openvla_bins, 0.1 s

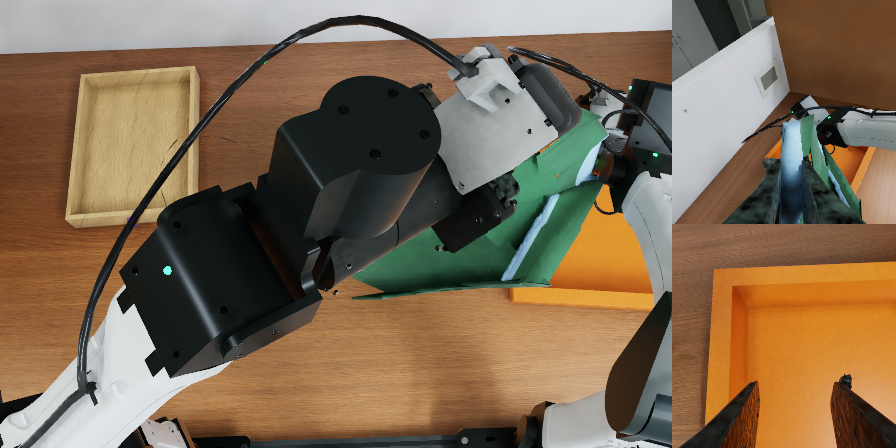R 363 -118 834, 8 -29 95, 99 10 -5, 34. L 130 -70 411, 78 -44 45, 55 82 -15, 12. Camera 903, -2 -37 -93

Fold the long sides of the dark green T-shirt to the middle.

128 128 128 128 128 128 88 129 130 127 126 131 130 0
